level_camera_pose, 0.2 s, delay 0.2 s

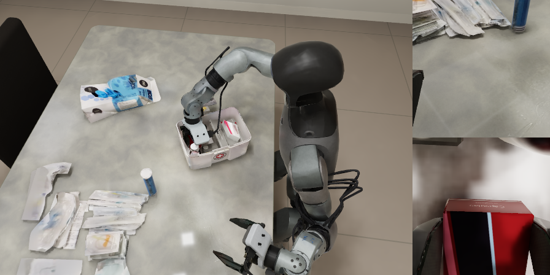R -43 886 590, 3 98 -20, -94 -5 -35, 41. L 45 736 222, -84 28 47, 50 2 87, 82. Camera 908, 0 82 57, 100 0 0
R489722398503598480406495465041 L511684305416528547550502587082

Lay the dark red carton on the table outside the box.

R489712398503598480406496465035
